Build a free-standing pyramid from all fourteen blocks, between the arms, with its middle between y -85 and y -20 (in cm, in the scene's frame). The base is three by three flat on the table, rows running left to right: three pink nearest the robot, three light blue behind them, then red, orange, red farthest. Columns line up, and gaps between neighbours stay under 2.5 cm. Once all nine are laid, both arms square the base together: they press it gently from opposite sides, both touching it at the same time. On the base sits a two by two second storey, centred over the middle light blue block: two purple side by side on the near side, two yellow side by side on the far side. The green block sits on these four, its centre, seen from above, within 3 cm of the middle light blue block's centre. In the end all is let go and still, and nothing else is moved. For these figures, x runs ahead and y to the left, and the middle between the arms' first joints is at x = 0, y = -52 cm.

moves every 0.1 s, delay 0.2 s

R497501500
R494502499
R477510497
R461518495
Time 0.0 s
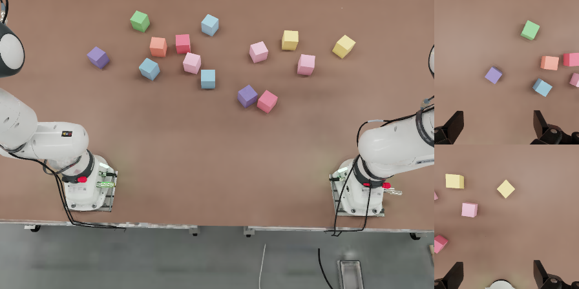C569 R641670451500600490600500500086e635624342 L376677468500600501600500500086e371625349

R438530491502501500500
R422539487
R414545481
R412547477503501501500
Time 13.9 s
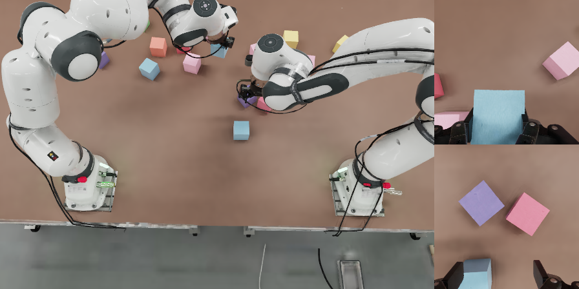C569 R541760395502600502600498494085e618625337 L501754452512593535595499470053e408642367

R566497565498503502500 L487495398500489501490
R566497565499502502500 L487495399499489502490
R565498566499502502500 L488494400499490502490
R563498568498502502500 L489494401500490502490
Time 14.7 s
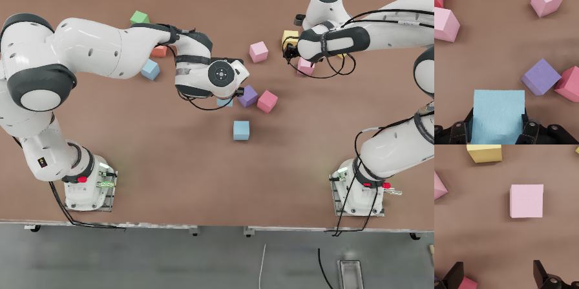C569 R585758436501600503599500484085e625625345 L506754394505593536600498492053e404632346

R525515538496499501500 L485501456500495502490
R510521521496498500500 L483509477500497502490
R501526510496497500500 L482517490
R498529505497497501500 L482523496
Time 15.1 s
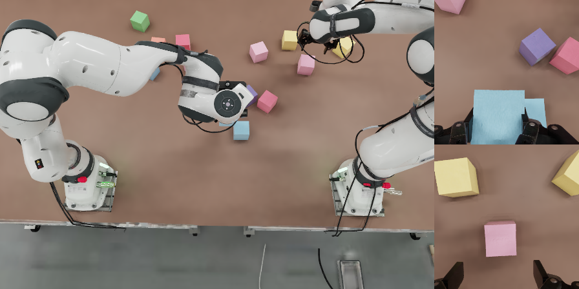C569 R599759451501600503598500481085e626628354 L507754375502593537600498498053e404631341

R498531504498497501500 L485528497
R498527504498497501500 L489526497
R498523503498497501500 L490522497
R499516503499497500500 L491514498
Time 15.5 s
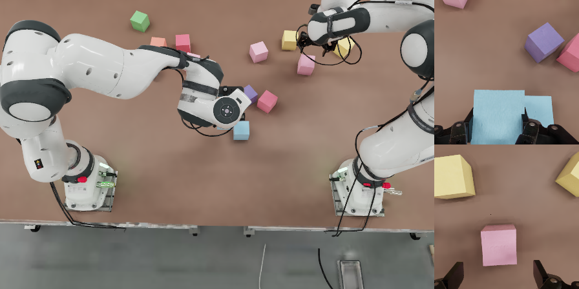C569 R599766452501600501598500481085e625630359 L505759374500593538600500500053e405632341

R499510504499497500500 L491507498
R499506504499497500500 L492503498
R499505504 L492501498
R499505503 L492501498
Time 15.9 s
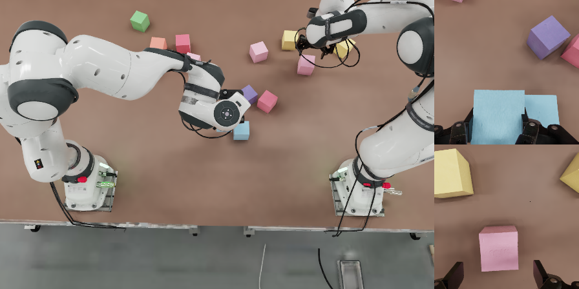C569 R599769452500600501598500481085e625631361 L505763374500593537600500500053e407633342

R499505503 L492501498
R499505503 L492501498
R499505503 L492501498
R499505503 L492501498
R499505503 L492501498
R500505503 L493499499
R500504502 L495497500
R500502501 L496495501
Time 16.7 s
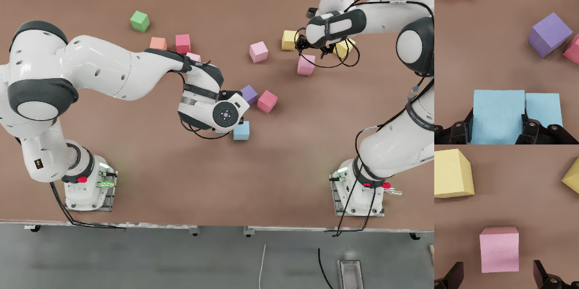C569 R598770453500600500598500482085e625632362 L504764373500593537600500499053e407633342

L497495501
L497495501
R501498499 L497495500
R501499498 L497495500
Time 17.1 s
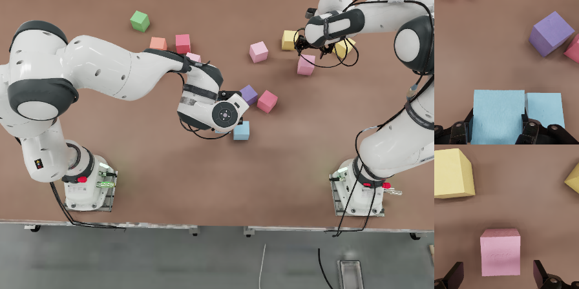C569 R598771453500600500599500483085e624632363 L504764373500593537600500499053e407633342

R500499498 L497495500
R500499497 L497495500
R500499497 L497495500
R500499497 L497495500
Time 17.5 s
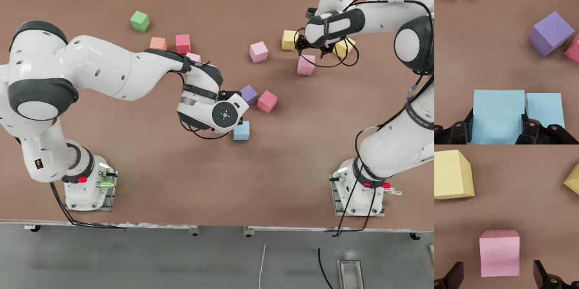C569 R599771453501600500599500483085e624632363 L504764373500593537600500499053e407633342

R500499497 L497496500
R500499497 L498497500
R500499498
R500499498
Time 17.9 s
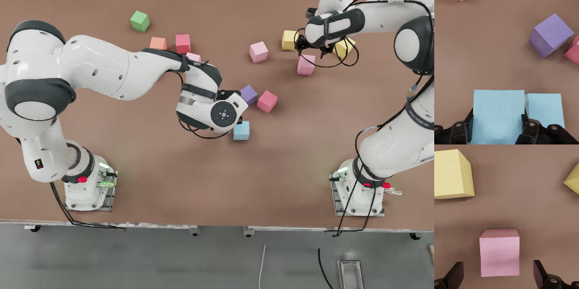C569 R599771453501600500599499483085e624632363 L503763373500593537600500499053e406632342

R500498498
R500498499
R499498499
R499498499
R499498499
R500498499
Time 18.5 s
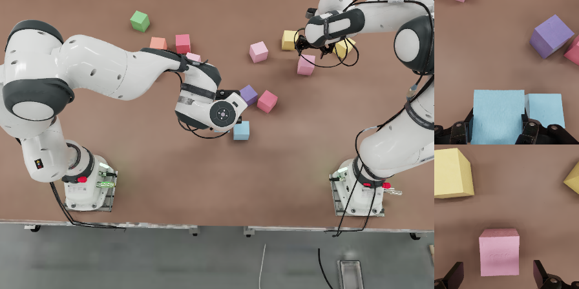C569 R599771453501600500599499483085e624632363 L503763373500593537600500499053e406632342

R500498499
R501503499 L500506500
R501509499500499501500 L500511499
R501519498 L500522500
R501529498 L502531500
R500534499 L503541501
R500536500 L505546502
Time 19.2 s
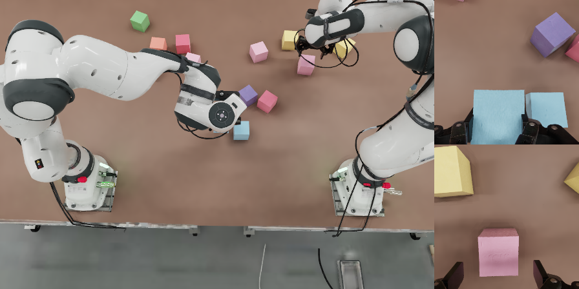C569 R599772453501600499599499484085e624633364 L502765373500593537600500498053e406632342

R500529501 L505545502
R499521502 L506541503
R499512502502500500460 L508532503
R499506503502500500460 L510524504
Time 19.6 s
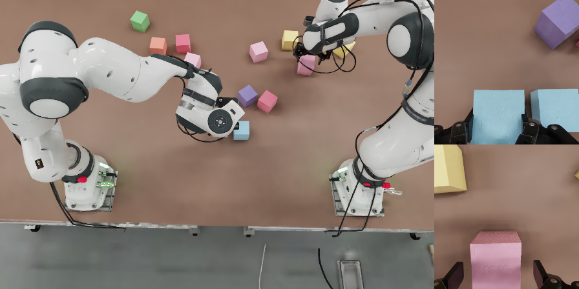C569 R599781452500600498599499484085e623636369 L501775372500593537600501497053e412636345

R499502503502500500460 L511515504
R499501503502500500472 L511509504
R500493501502500500487 L510506504502498499516
R501485498502500500486 L510504503502498499516
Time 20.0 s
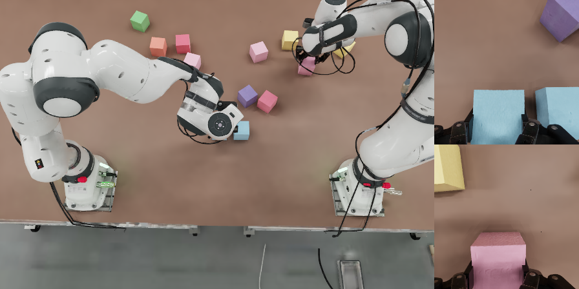C569 R599783452500600498599499484054e623637370 L500782373500593536600501497053e415638346

R499457495502500500486 L508504502501499499516
R497430492 L506503501501499499508
R484414479 L503495501
R472408466501499501490 L500487500
